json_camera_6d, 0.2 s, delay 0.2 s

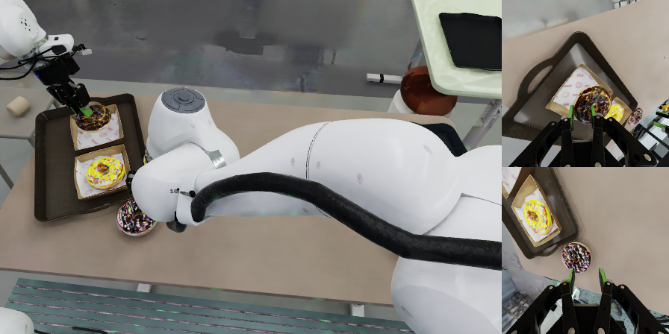R -217 86 836, -33 55 77, 94 26 22, 56. L -463 -151 1018, 29 68 67, 85 14 -51, 34. Camera 804, 0 -60 -80
{"right": {"position": [-0.217, 0.086, 0.836], "rotation": [0.079, -0.794, 0.602, 0.942, 0.258, 0.216], "gripper": 0.056}, "left": {"position": [-0.463, -0.151, 1.018], "rotation": [0.437, -0.718, 0.542, 0.851, 0.136, -0.507], "gripper": 0.034}}

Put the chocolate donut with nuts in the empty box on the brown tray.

{"right": {"position": [-0.224, 0.088, 0.844], "rotation": [0.083, -0.798, 0.597, 0.942, 0.258, 0.213], "gripper": 0.056}, "left": {"position": [-0.467, -0.151, 1.024], "rotation": [0.439, -0.716, 0.542, 0.850, 0.135, -0.510], "gripper": 0.000}}
